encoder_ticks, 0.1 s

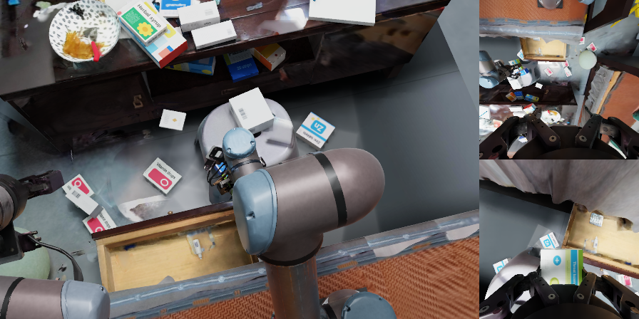R joints 93 -59 130 -158 -91 -12, 427 -96 353, -4 -2 -100, -27 96 0, 79. L joints 72 -125 110 -101 -81 -16, 378 308 887, 47 1 -88, 0 100 1, 88. Camera 67 2 1695, 31 -8 -95, -24 -97 0
3111,1375,3525,254,1017,1916,79,2869,624,3303,897,1121,1870,88

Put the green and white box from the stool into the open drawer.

3209,1516,3550,88,1029,2113,79,2869,624,3303,897,1121,1870,88
